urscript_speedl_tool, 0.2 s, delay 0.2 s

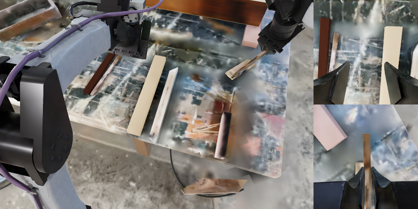R 322 547 470, 33 86 39, 62 11 -78, 11. L -94 517 450, 15 78 61, 97 2 -26, 61. Camera 624, -4 89 46, 100 4 0

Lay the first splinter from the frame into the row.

speedl(in_tool([0.001, -0.002, 0.001, 0.00, 0.00, 0.00]), a=5) # right
rq_move(255) # right
speedl(in_tool([0.081, -0.176, 0.097, -0.03, -0.03, 0.08]), a=5) # left
rq_move(93) # left
